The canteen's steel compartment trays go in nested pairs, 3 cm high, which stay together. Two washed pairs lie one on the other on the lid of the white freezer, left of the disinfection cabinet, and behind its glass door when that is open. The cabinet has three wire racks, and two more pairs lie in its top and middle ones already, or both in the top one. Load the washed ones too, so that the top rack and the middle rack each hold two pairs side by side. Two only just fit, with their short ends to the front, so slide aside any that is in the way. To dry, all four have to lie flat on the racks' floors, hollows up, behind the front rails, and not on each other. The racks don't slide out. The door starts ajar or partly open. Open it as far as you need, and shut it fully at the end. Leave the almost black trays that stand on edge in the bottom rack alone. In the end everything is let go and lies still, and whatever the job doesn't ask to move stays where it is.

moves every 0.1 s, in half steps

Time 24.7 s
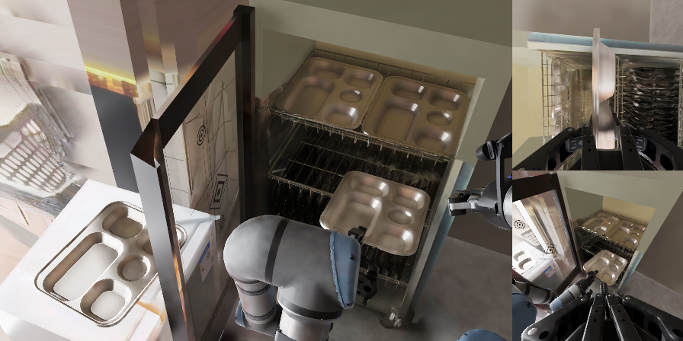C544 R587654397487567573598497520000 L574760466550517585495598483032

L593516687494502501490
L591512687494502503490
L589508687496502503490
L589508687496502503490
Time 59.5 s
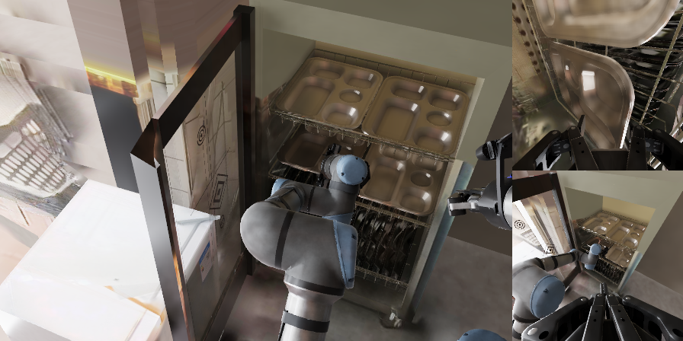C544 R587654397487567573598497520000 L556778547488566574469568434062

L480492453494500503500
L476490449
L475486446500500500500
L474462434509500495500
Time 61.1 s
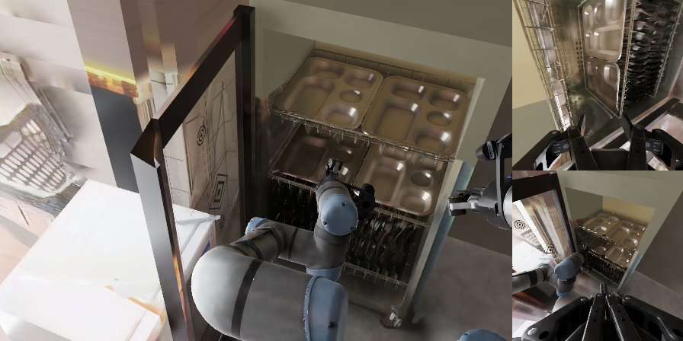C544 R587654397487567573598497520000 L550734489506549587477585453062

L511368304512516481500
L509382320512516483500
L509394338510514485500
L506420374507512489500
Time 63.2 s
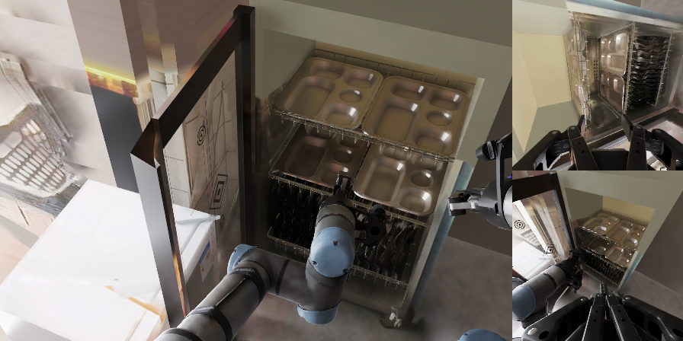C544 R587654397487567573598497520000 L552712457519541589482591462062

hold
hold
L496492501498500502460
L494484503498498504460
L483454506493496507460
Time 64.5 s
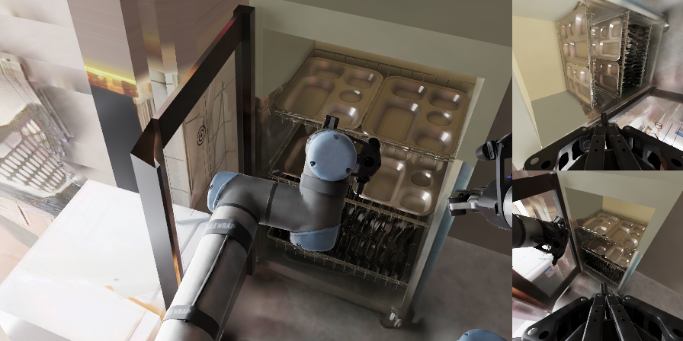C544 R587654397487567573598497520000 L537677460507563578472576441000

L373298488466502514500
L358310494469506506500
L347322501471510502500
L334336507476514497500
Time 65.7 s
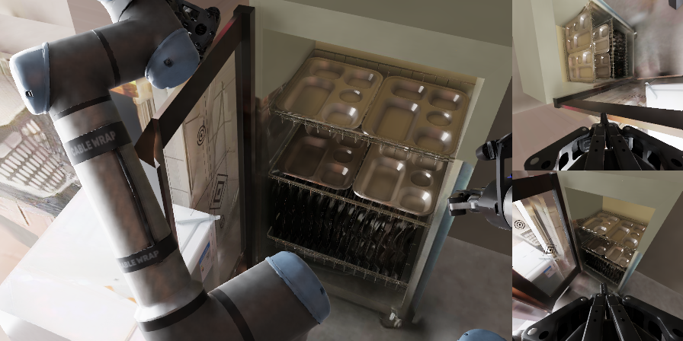C544 R587654397487567573598497520000 L473627463527575560464566434000

L358532506510516481500
L405556502508512487500
L439574500505508493500
L474586499502504496500
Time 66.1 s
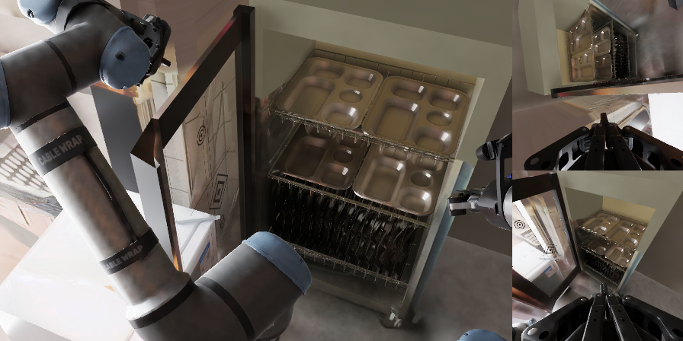C544 R587654397487567573598497520000 L460633464535571561464570438000

L499592496
L517580494
L527566493
L525544495
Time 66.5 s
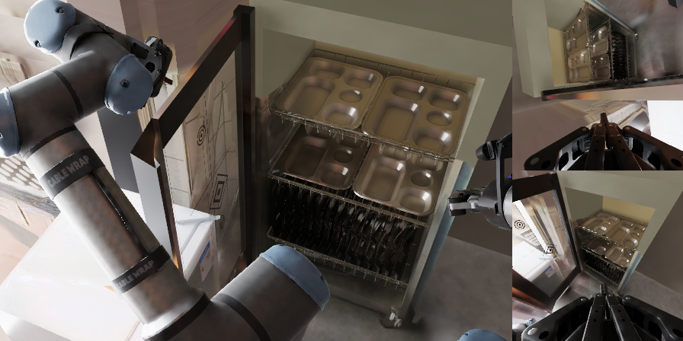C544 R587654397487567573598497520000 L461642463536571561464571439000

L519526496
L510514497
L506506499
hold
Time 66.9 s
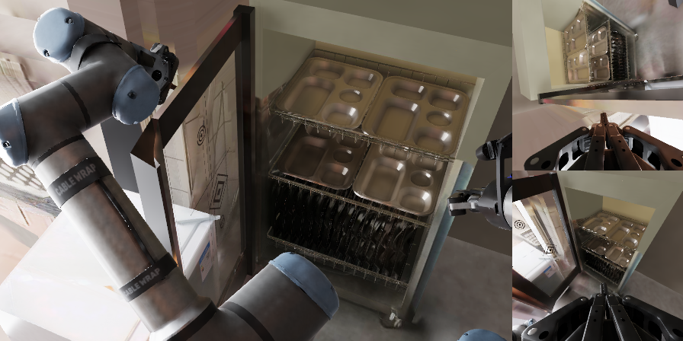C544 R587654397487567573598497520000 L463645463536571561464571439000

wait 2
L498496500
L496496499
L496496499
hold
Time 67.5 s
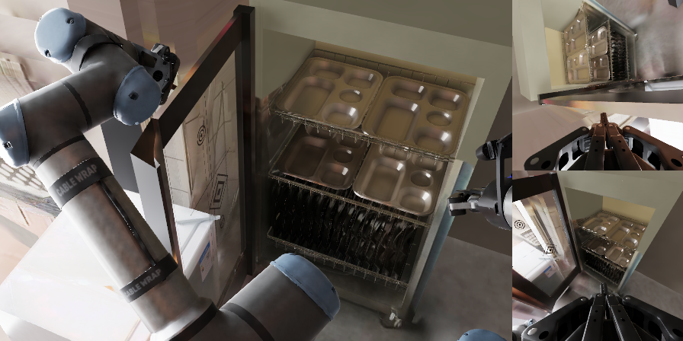C544 R587654397487567573598497520000 L463645462536571561464571439000

hold
hold
hold
hold
hold
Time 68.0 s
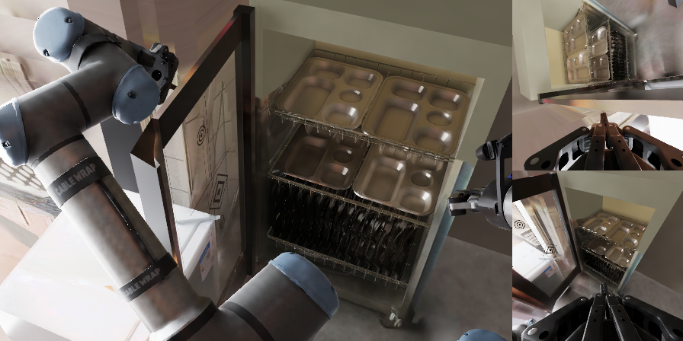C544 R587654397487567573598497520000 L463645462536571561464571439000

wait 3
L508500497
L513500496
L521500491
L528502487
L532502486
L534502486
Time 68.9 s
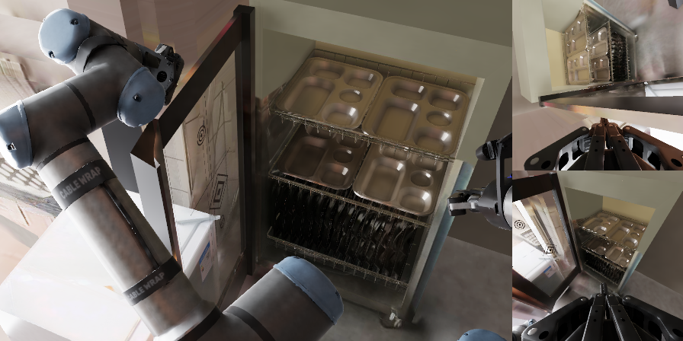C544 R587654397487567573598497520000 L465645462536571561464571439000

L538502485
L542500483
L559500479
L572500475500498500500
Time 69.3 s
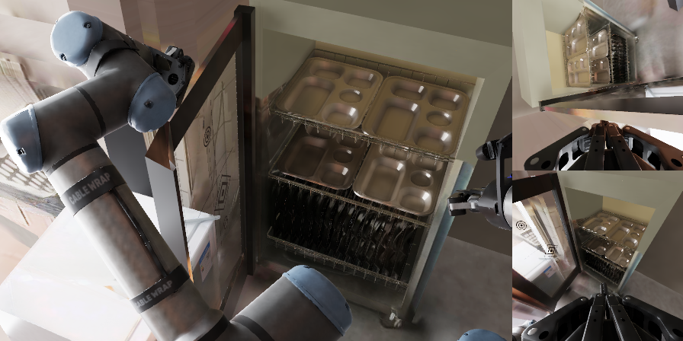C544 R587654397487567573598497520000 L470645459536571561464571439000

L594500472
L615500468
L637502471500496500500
L654502475
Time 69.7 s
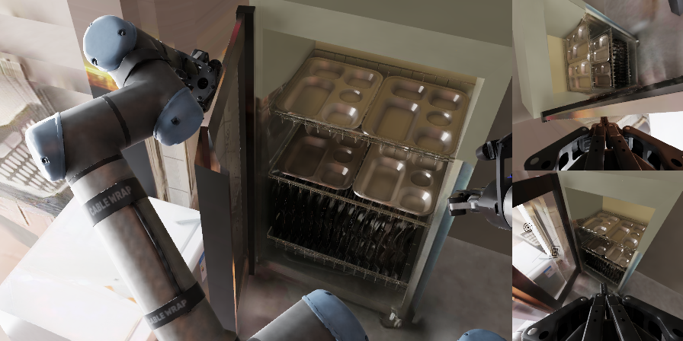C544 R587654397487567573598497520000 L483645456535571561465571439000

L666502483
L673500490500496500500
L675500502
L678500511500496500500
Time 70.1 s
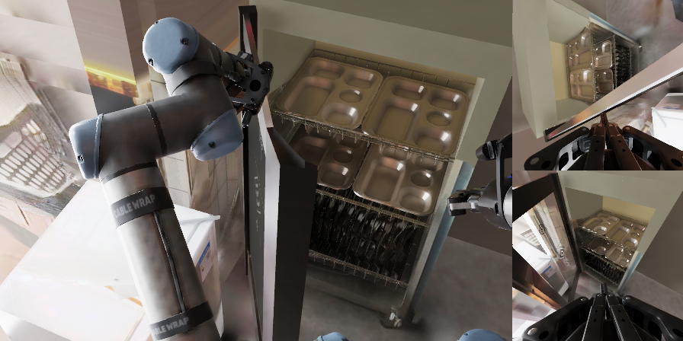C544 R587654397487567573598497520000 L501645455534571562466570438000

L671500522
L665500531500496500500
L654500540504496499500
L643498545506496497500
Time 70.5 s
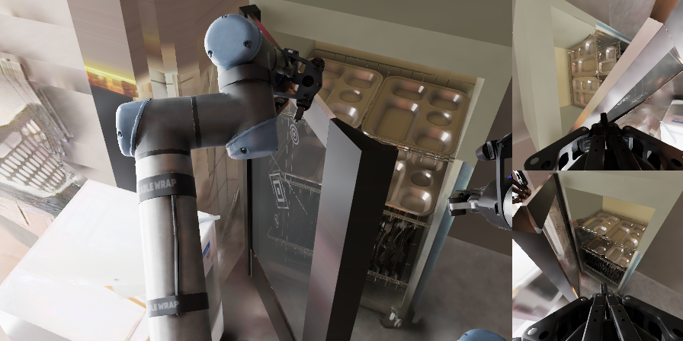C544 R587654397487567573598497520000 L524645459533571562467570437000

L644498557511496493500
L647498567513496492500
L643498577515496492500
L640498585517496492500
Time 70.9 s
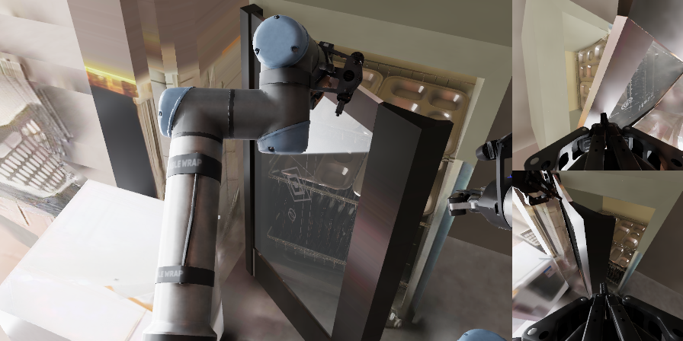C544 R587654397487567573598497520000 L541645467534567566469574440000

L630498587517496492500
L620498590515496492500
L608498588515496492500
L598498587513498494500
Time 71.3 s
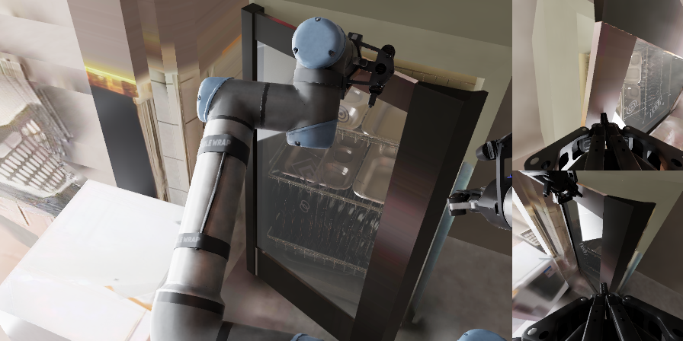C544 R587654397487567573598497520000 L554645476535562570472578444000

L584498583513498494500
L574498582511498495500
L563500575511498495500
L555500572509498495500
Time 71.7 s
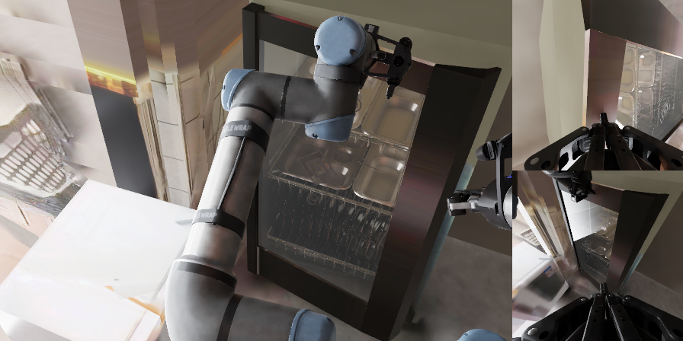C544 R587654397487567573598497520000 L564645487536557574475582449000

L546500562509498495500
L539500557506498497500
L532498548506498497500
L527498540
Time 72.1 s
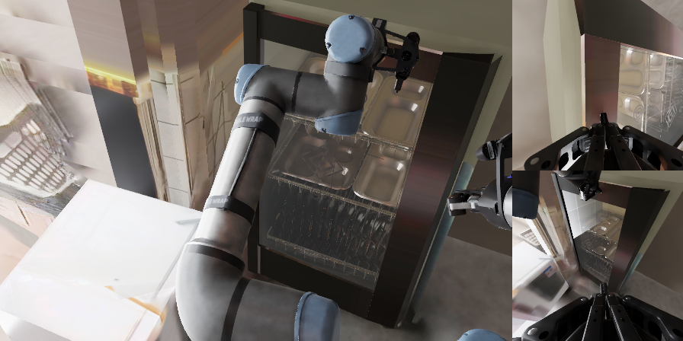C544 R587654397487567573598497520000 L569645494536554576477584451000

L520498531
L515500522
L508500515
L505500509
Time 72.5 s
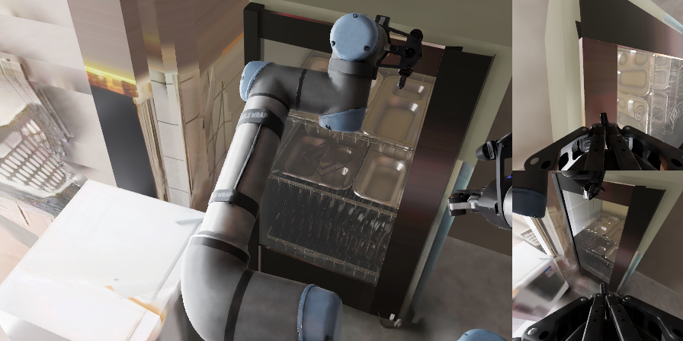C544 R587654397487567573598497520000 L571645497536553576477585452000

L503500504
hold
hold
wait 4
R500500500500500500540 L484490468500500500540
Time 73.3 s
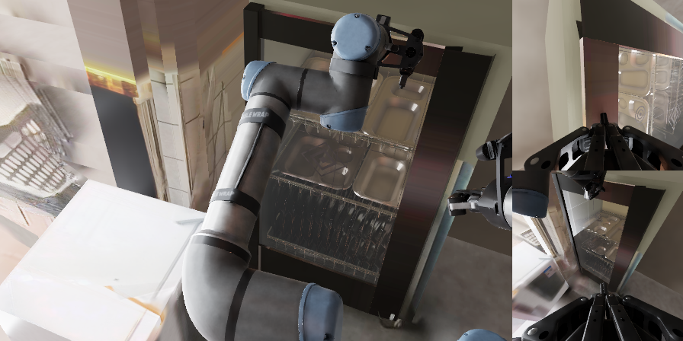C544 R587654397487567573598497520000 L572645498536553577477585452000

R500500500500500500540 L470482436500500500540
R500500500500500500540 L454474405500500500540
R500500500500500500540 L444470386500500500540
R500500500500500500539 L446470388500500500539
